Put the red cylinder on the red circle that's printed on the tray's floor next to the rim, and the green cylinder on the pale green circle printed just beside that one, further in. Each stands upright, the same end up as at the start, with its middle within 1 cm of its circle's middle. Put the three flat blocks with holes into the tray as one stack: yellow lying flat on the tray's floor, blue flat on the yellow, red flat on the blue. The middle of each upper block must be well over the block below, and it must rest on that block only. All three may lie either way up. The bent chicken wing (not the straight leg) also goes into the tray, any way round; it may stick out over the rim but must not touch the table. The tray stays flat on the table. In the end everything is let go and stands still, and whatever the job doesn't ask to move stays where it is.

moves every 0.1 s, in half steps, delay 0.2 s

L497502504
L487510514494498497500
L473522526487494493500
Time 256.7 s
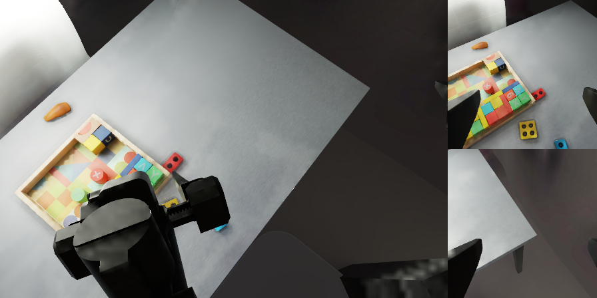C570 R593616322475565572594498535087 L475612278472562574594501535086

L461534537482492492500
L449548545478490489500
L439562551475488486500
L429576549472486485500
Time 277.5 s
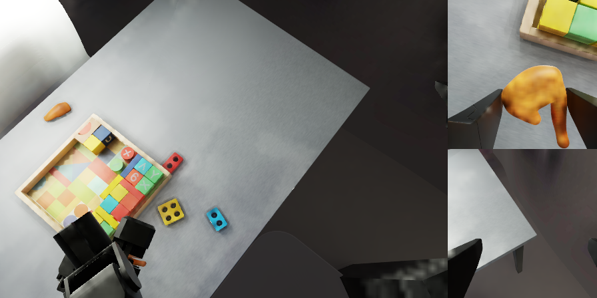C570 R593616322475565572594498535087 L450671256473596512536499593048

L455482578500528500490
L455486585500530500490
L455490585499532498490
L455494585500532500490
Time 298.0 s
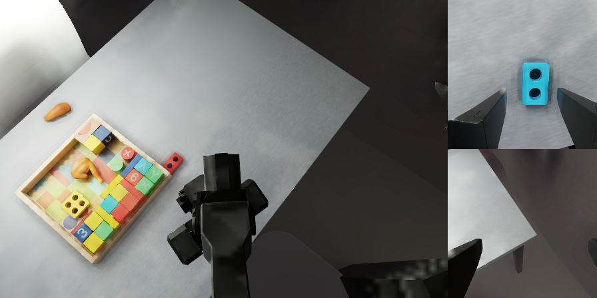C570 R593616322475565572594498535087 L499677276489598517581499558043

hold
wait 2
L500510504
L498522510500502500500
L497526511
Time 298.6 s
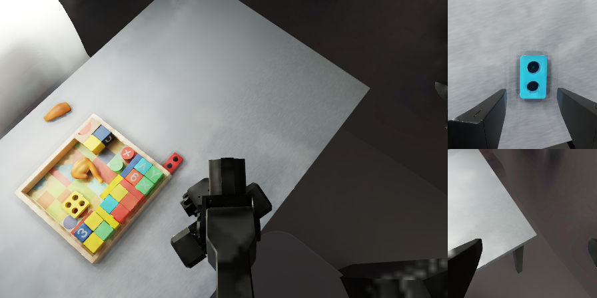C570 R593616322475565572594498535087 L499678276489598517582499558043

L496524509500504500500
L497520506
L498516505
L499510503
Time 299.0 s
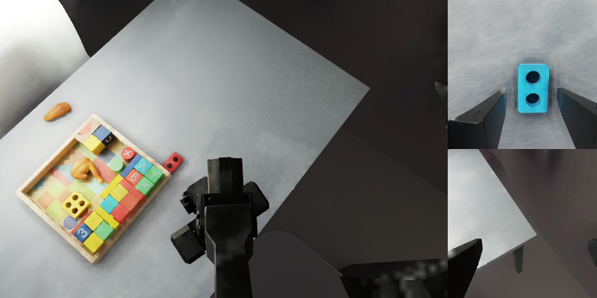C570 R593616322475565572594498535087 L498683277489598517582499557043

L500508500
L500506500500500500475
L502504499499500498475
L500502500498500501487
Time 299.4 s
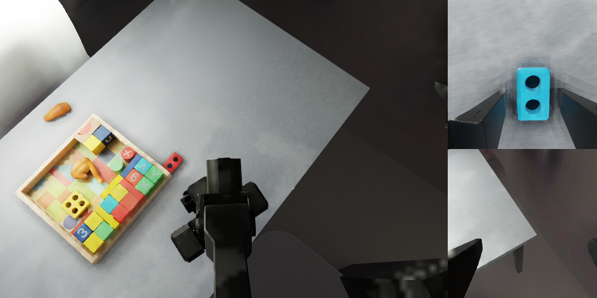C570 R593616322475565572594498535087 L498684278489598517583499556031

hold
hold
hold
L500494500500500500506
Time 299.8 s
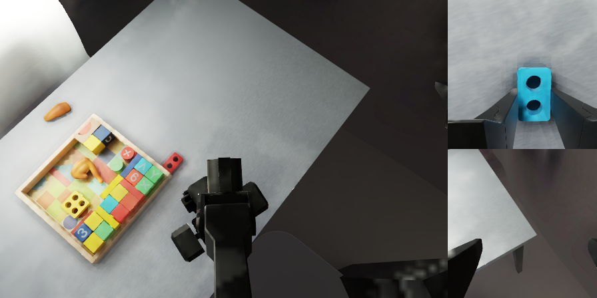C570 R593616322475565572594498535087 L498684278489598517583499556023

L500488500
L500478500
L500472500
L500468500
